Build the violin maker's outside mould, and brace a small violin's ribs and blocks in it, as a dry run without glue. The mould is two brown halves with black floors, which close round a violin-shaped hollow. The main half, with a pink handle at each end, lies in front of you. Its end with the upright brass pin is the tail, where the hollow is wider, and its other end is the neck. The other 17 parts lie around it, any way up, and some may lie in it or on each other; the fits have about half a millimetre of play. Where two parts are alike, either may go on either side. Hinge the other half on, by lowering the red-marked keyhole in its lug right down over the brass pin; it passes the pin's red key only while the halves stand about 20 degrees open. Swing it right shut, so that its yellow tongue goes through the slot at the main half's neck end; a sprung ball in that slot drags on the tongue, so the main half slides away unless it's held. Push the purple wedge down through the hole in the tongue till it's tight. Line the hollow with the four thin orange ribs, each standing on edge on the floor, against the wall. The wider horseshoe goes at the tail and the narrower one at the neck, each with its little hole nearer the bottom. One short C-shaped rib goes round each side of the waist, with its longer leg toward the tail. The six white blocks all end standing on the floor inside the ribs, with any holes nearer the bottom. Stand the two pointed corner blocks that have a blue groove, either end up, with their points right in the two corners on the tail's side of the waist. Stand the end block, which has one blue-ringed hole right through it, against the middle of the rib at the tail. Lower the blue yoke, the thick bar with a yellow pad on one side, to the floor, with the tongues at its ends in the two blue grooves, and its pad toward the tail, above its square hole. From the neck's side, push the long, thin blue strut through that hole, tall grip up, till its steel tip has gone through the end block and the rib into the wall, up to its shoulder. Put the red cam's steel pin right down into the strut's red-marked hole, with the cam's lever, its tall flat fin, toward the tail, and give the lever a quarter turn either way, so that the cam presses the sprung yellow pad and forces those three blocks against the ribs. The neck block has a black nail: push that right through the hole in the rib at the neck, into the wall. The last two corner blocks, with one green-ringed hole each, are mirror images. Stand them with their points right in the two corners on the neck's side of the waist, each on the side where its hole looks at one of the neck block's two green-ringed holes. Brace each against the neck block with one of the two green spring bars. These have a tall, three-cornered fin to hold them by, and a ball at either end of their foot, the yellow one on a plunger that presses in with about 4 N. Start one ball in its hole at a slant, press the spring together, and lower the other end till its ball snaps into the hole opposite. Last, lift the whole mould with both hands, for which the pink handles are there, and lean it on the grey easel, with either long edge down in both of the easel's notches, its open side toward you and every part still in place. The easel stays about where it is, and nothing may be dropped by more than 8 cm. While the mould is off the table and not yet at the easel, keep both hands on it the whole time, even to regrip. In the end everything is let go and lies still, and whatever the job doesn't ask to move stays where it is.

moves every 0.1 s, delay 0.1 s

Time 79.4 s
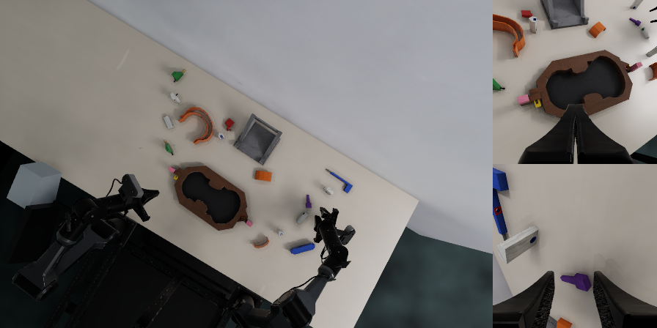C585 R573817227492580559466554423038 L422766249565573521554475419000

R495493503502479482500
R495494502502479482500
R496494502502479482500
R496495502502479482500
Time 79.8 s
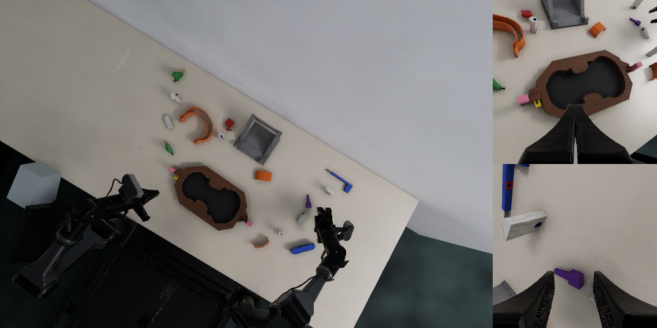C585 R571816227493580559494559419038 L422766249565573521554475419000

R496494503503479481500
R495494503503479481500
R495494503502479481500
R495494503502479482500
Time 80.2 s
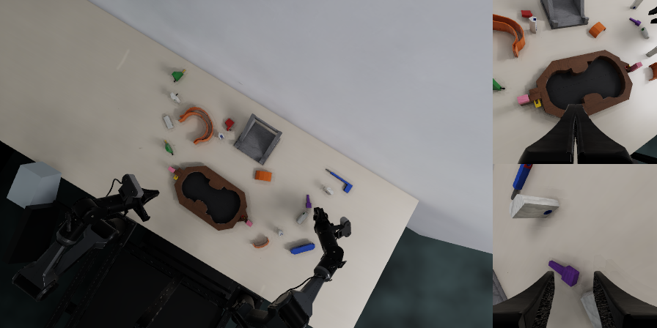C585 R570816227494580559522559422038 L422766249565573521554475419000

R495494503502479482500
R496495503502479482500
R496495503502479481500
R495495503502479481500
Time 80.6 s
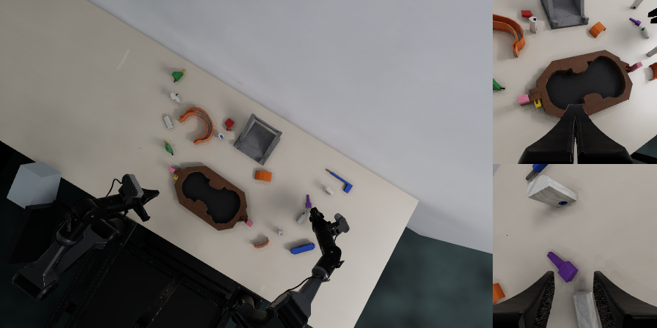C585 R569816228495580559549554431038 L422766249565573521554475419000

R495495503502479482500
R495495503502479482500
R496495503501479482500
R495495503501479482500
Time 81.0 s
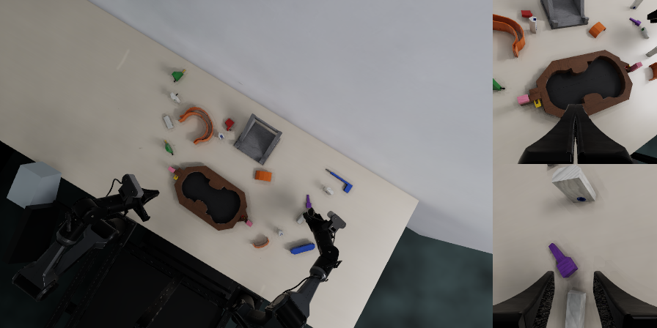C585 R568816228496580559571544445038 L422766249565573521554475419000

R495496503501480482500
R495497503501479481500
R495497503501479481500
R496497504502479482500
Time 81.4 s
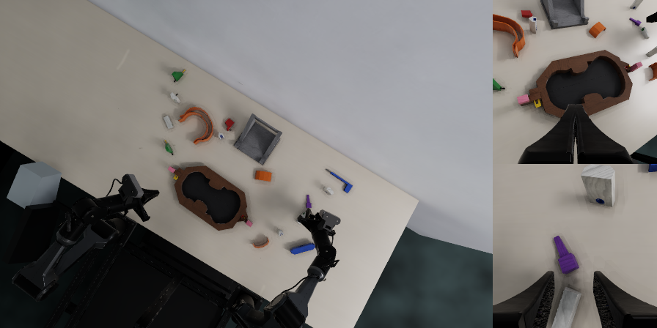C585 R566816228497581559588530463038 L422766249565573521554475419000

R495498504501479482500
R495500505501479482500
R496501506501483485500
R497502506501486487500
